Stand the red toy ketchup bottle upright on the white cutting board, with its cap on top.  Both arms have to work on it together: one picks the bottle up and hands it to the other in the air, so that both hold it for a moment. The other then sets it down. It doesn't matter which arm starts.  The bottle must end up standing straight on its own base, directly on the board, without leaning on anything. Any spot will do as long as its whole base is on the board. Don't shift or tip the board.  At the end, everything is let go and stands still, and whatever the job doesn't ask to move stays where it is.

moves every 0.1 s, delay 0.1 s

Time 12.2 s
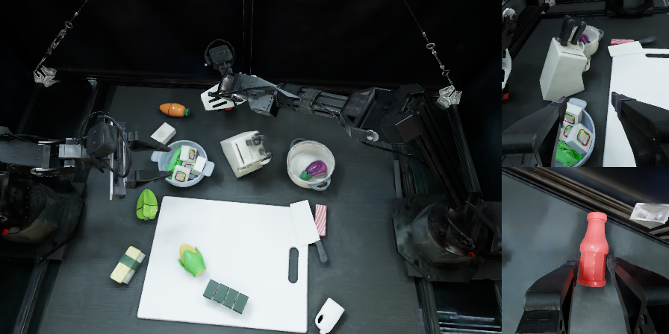C564 R480689399479583551591498541029 L458653332593533517515508401046

R492457469513496502490 L499498494499501500500
R494463472513496502490 L500497491499502500500
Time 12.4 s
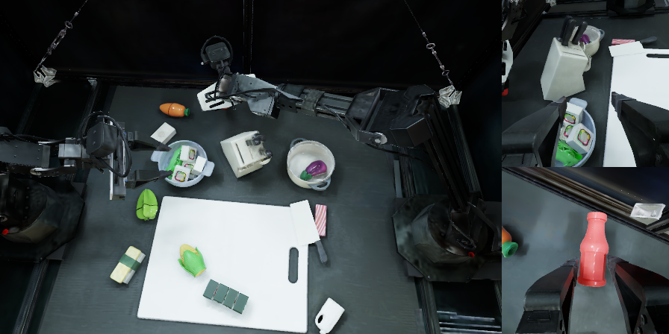C564 R479683395478580555591497541029 L458653332593533517515508401046

R495463472513496502490 L499497490498503502500
R498462472514497502490 L499496487497503503500
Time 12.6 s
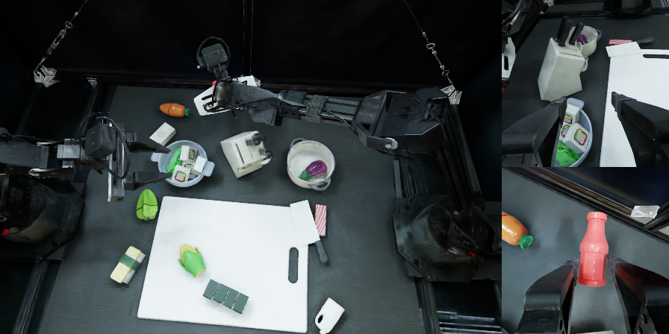C564 R478677391476575561590494543029 L458653330593534516514507401046

R498460470514497502490 L500493486497503504500
R498469474511497501490 L502491489498502502500
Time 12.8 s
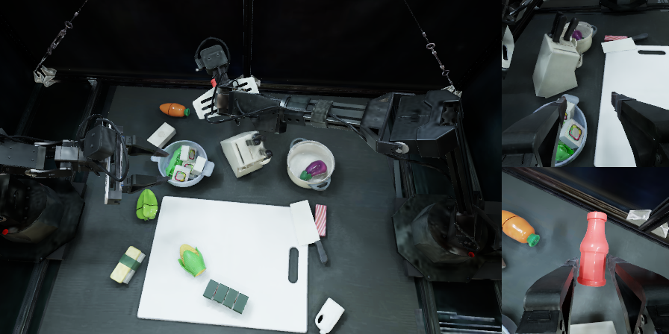C564 R478671387475570567590492543029 L457653328592537514513505401046

R500472474510497501490 L501492488498503502500
R503470472512498501490 L501491486497503503500
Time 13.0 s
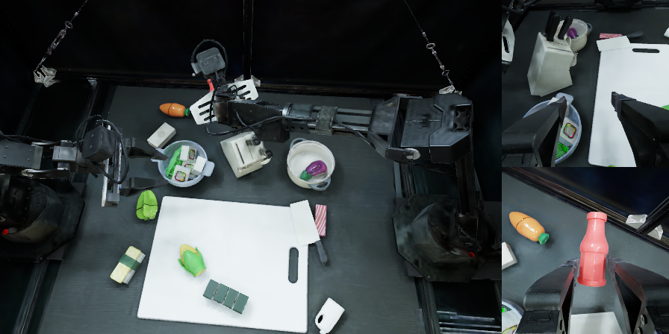C564 R477666383473566571589489544029 L456653326591539512511504401046

R503465468514497501490 L501490483496504504500
R500472471511497501490 L502490487497503502500
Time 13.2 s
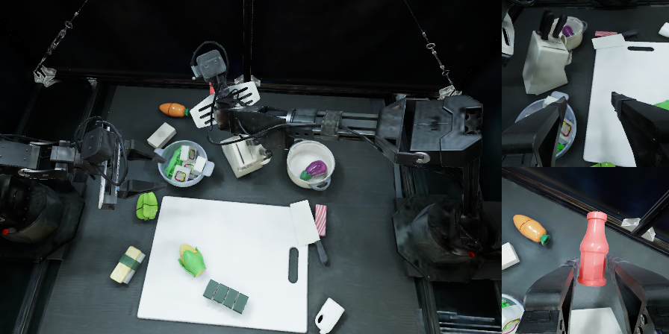C564 R478662380473560575589487543029 L456652324590542509509503400046

R501473470511497501490 L502491487497503503500
R505474469512498501490 L502489486496503503500
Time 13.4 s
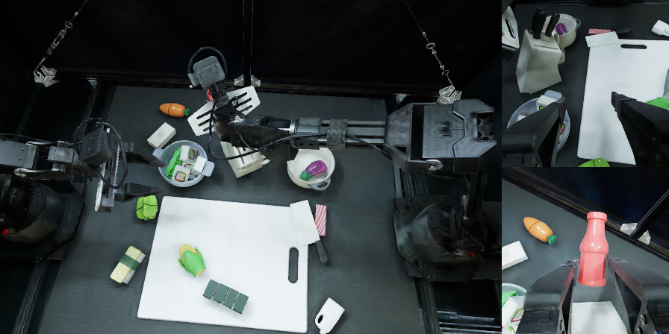C564 R477657375471555578588484544029 L456651321590544507507501400046

R507471465513497501490 L501489484495503505500
R503476468510497501490 L501490487497502503500
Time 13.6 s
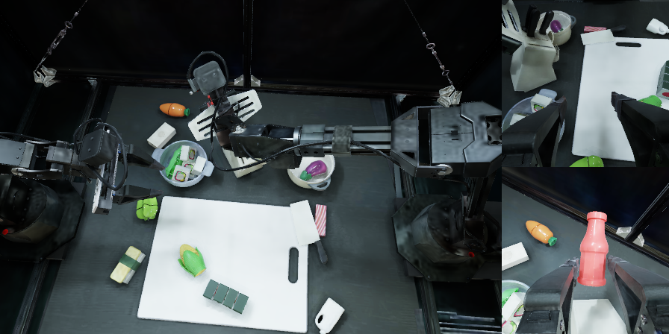C564 R478653371470550581588481544029 L456650319588547504506499400046

R504481466511497501490 L501490487497503504500
R507482465512498501490 L502489486497504504500
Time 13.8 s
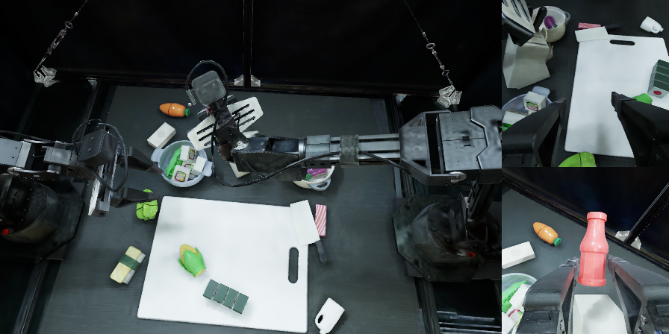C564 R478649365468545584587479544029 L455650317587550502505496400046

R509481460514497501490 L502489484496504506500
R506484465511497501490 L502490487497503504500
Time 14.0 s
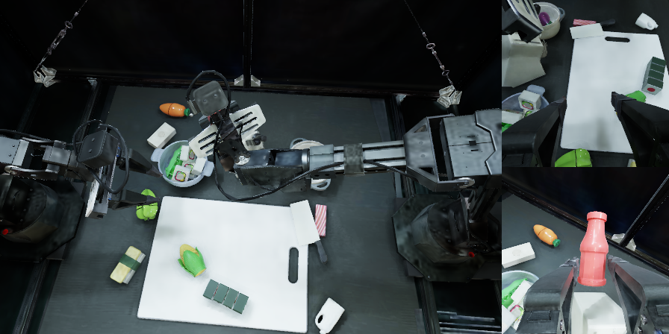C564 R479647360468539586587476543029 L455649315585553499503494400046

R506488464511497502490 L503488487497503504500
R507492462512498502490 L503488486496503505500
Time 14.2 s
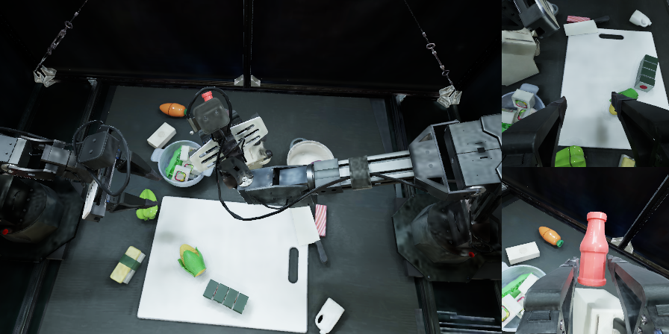C564 R479644354466533588586474543029 L455648312583555497501492400046

R509494457514497502490 L503487485495503506500
R506495463511497501490 L503490488496503505500
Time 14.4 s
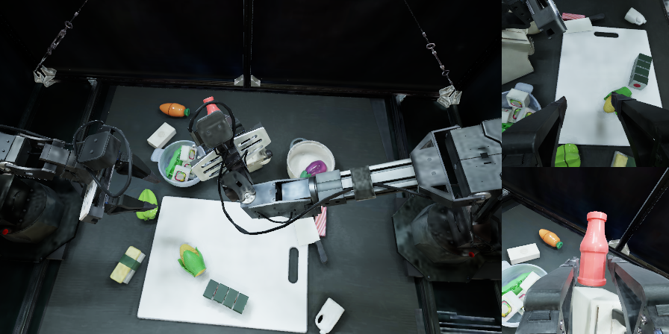C564 R481643349465526590586472542029 L455646310581558494500490401046

R504501463511497501490 L504488490496502505500
R504507463512498501490 L505486490496502506500
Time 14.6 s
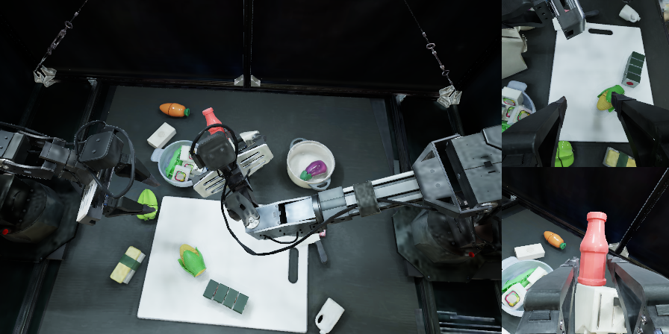C564 R481642342463520591586470542029 L455645308579561492499487401046

R503514457515497500490 L506484488496503507500
R501513462512497499490 L505486491497502505500
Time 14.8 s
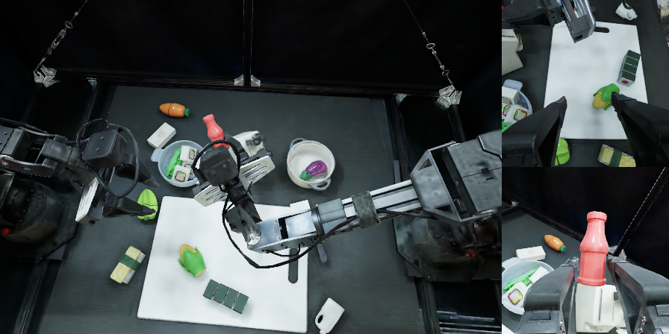C564 R481642337463514592586468540029 L456643307576564489499485401046

R498513464512497500490 L507486495497501505500
R495515464513498500490 L509484497496500506500
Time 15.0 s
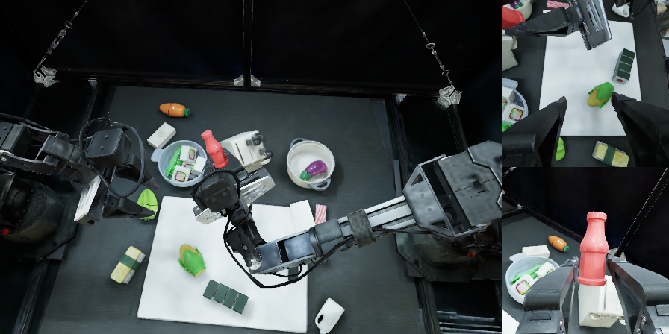C564 R481644330461508592585465539029 L456642305574567488499483401046

R493516459514497501490 L510482499495499507500
R493511463511497502490 L508485501496499504500
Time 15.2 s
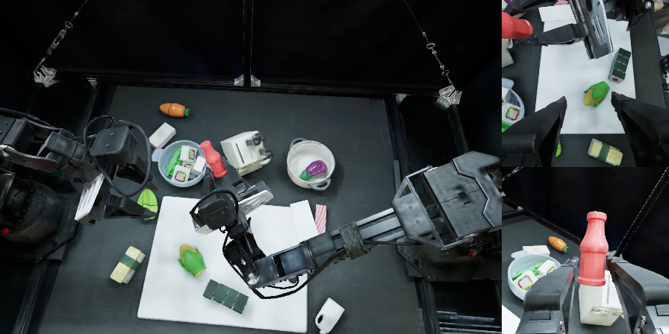C564 R480646326461501592585461536029 L457640304571569486499480402046

R491506464510497502490 L507487502497499505500
R489503467510497502490 L507487502497499505500
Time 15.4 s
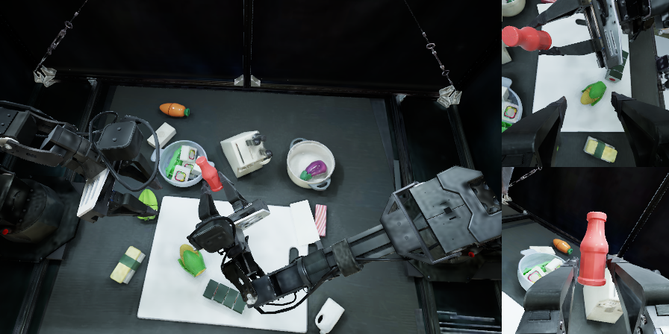C564 R479648319459495591584459535029 L458638304568572484501478402046

R489504468511497502490 L506488502497499505500
R491503470509497501490 L506490503497499504500
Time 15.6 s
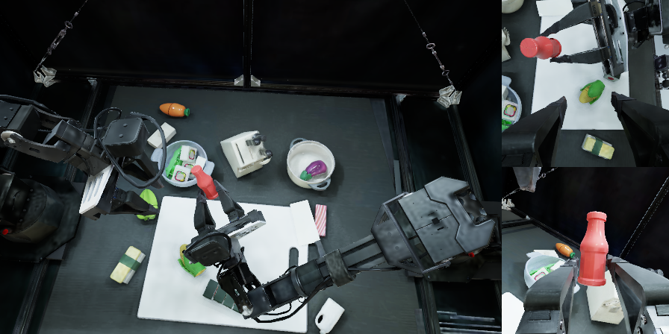C564 R477649315459490591584458534029 L459637305565574484502477403046

R493502474508498501490 L505490503497499503500
R495501481506498501490 L504491502
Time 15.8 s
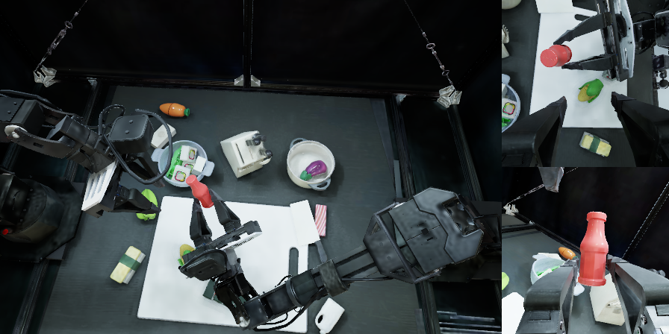C564 R475649311458486590584457533029 L460636305563576483503475403046

R496500483505498501490 L503492501499500501500
R497498485503498501490 L503492501
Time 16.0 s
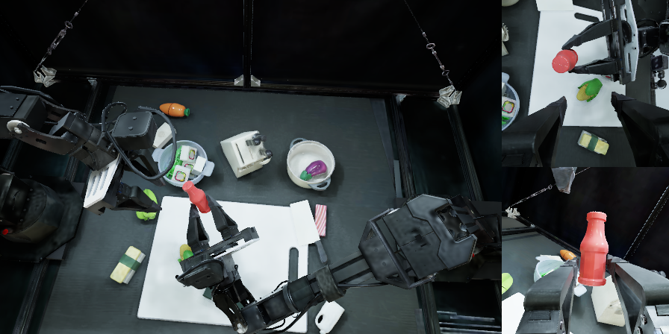C564 R474649309458483589584456532029 L460635305562576482504474404046

R497499485503498501490 L503493501499500501500
R497499485503498501490 L503494501
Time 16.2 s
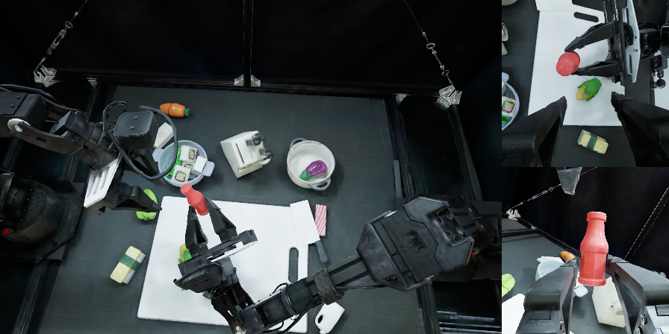C564 R473649308457482589584456532029 L460635305561577482504474404046

R498499487503499500490 L503494501
R499499487 L503494502499500500500
